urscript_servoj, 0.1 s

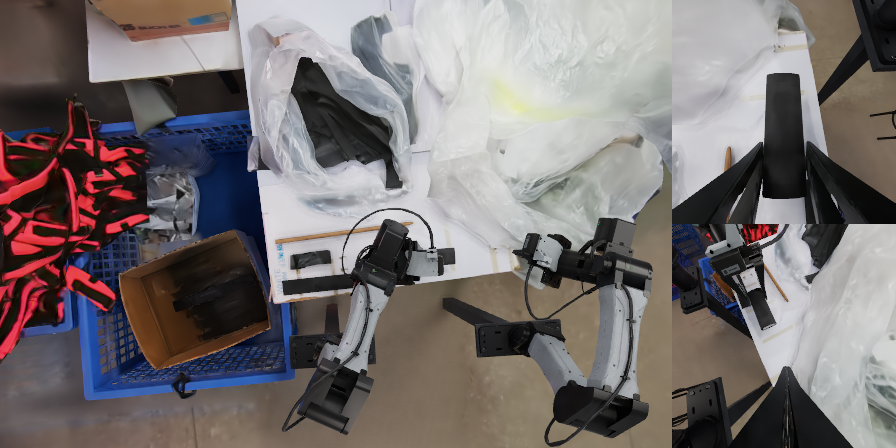R joints -20 72 57 -76 -44 -88, 214 -186 935, 22 65 -73, 93 -37 -5, 0. L joints -27 82 40 -26 34 56, 213 15 833, 3 -65 -76, -100 -1 -3, 44. Camera 258 215 2019, 4 -1 -100, -6 -100 1
servoj([-0.3573, 1.2547, 0.9936, -1.3350, -0.7601, -1.5325]) # right
rq_move(255) # right
servoj([-0.4678, 1.4247, 0.6993, -0.4477, 0.5998, 0.9793]) # left
rq_move(141) # left

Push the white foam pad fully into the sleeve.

servoj([-0.5032, 1.2910, 1.0703, -1.4251, -0.7513, -1.6661]) # right
servoj([-0.5864, 1.4783, 0.7058, -0.3488, 0.5336, 0.7925]) # left
rq_move(171) # left
